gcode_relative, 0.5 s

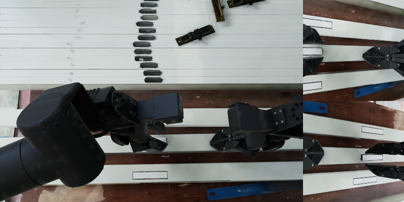R 336 -106 36, 0 51 -86, 100 2 1, 0. L 342 22 46, 0 -47 -88, -100 -1 0, 27. Camera 157 43 781, 35 0 -94, -1 -100 0

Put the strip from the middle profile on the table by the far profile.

T2 G91 G1 X-0.5 Y-0.1 Z-11.4 A0.0 B0.0 C0.0 S28.2
